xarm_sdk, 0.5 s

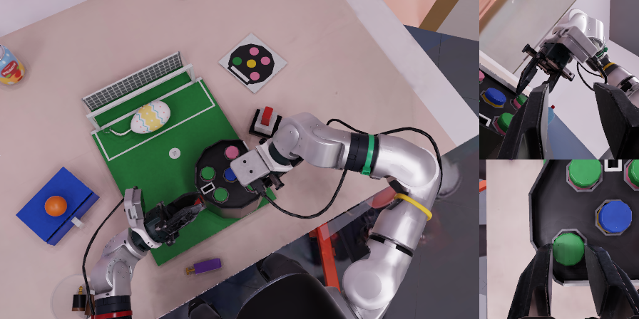R 268 -105 116, 0 47 -88, 100 0 0, 26. L 279 14 172, -1 -94 34, -69 25 67, 35. Camera 93 36 915, 27 -17 -95, -52 -85 0
right.set_servo_cartesian([268.2, -105.4, 116.2, -179.9, -28.0, 89.8])
right.set_gripper_position(259)
left.set_servo_cartesian([279.0, 14.1, 171.6, 63.5, -41.1, 17.4])
left.set_gripper_position(359)

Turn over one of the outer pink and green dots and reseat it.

right.set_servo_cartesian([269.2, -105.5, 105.9, -180.3, -27.5, 90.1])
right.set_gripper_position(0)
left.set_servo_cartesian([279.0, 14.0, 171.8, 63.4, -41.1, 17.3])
left.set_gripper_position(374)
